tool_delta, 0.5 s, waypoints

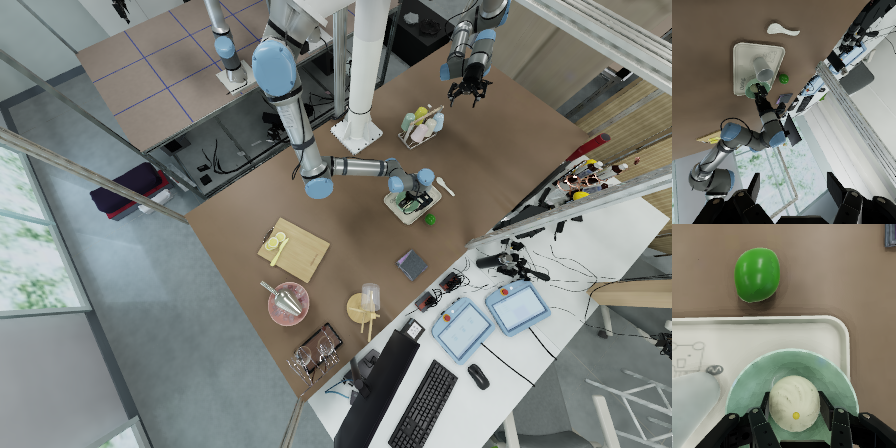R 406 1184 500, 0 100 0, -79 0 -62, 64. L 566 780 800, -31 35 -89, 81 -40 -44, 88. Camera 1222, 0 95 30, 100 0 0

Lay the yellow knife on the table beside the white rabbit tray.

R500498500500500499515 L500500500
